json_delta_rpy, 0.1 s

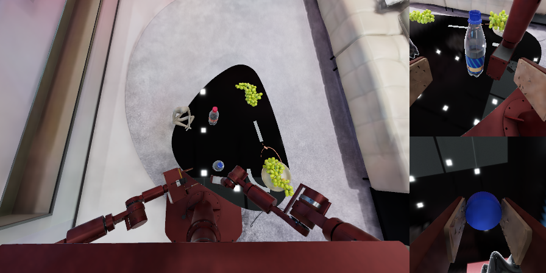R 219 -107 18, 1 6 -100, 17 98 6, 29. L 245 56 242, 33 -82 -48, -93 -37 0, 74. Base. Head 0 76. Camera 271 -1 995, 24 -1 -97, 0 -100 1

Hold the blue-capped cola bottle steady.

{"right": {"position": {"x": 0.1, "y": 0.0, "z": -0.4}, "rotation": {"roll": -0.3, "pitch": -0.2, "yaw": 0.2}, "grip": 0.62}}
